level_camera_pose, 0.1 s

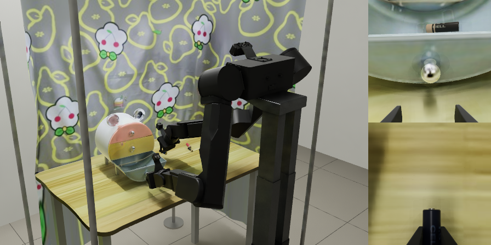R -105 830 1862, -36 83 42, 76 0 65, 13. L -139 827 1561, -48 41 78, 85 1 52, 41. Camera 878, 0 34 94, 100 0 0
R474707716464583542576500565013 L465707640452541578585501552041

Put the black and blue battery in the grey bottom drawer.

R473706717462582542575501566000 L465707640452541578585501552042
